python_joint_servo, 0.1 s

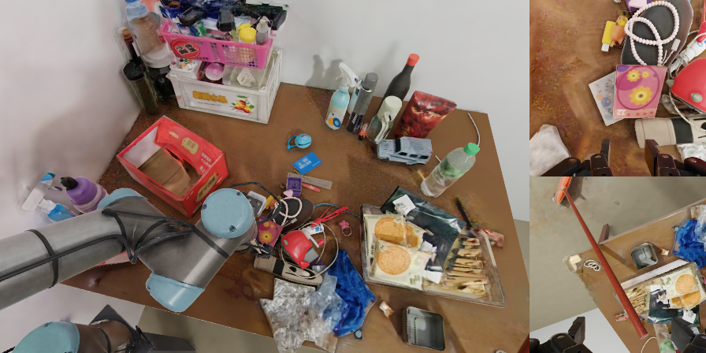R joints 44 -126 110 -94 -71 -41, 372 -372 434, 47 -1 -88, 3 100 1, 88. L joints -93 -83 -136 -43 93 -191, 385 167 106, 14 4 -99, 16 -99 -2, 40. Camera 231 5 809, 42 30 -86, 58 -81 0
right.servo_j([0.765, -2.201, 1.917, -1.640, -1.234, -0.709])
right.gripper.move(0.088)
left.servo_j([-1.616, -1.454, -2.367, -0.753, 1.617, -3.339])
left.gripper.move(0.040)

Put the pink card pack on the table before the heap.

left.servo_j([-1.688, -1.510, -2.467, -0.438, 1.704, -3.375])
left.gripper.move(0.080)
